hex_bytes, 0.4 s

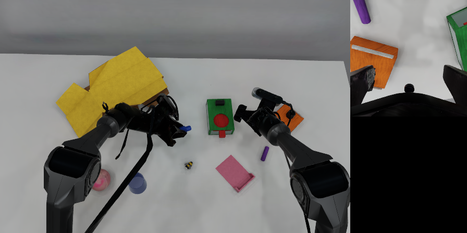R 283 985 428, 21 90 38, -90 1 45, 99. L 27 960 384, 75 66 9, -37 30 88, 24. Camera 1065, 1 91 41, 100 -1 0

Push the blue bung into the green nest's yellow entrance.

8B9A9A79A69E85952A000800800800800800800FFF
